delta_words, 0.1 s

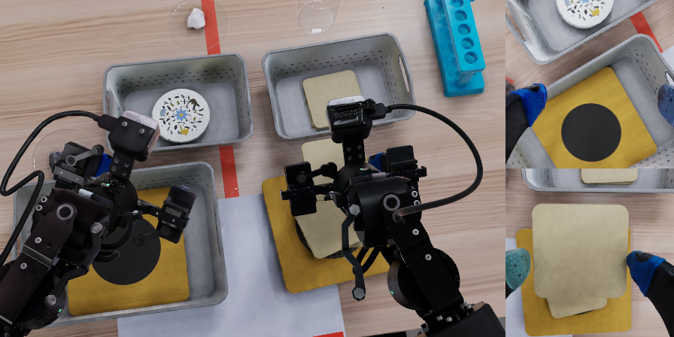R 108 795 252, -9 87 48, 98 0 17, 80. L -133 791 238, 21 85 49, 92 0 -40, 94. Camera 903, 0 95 30, 100 0 0

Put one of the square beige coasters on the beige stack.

R right 8 up 4 away 73 tipaway 1 ccw 1 close 4 L right 0 open 1
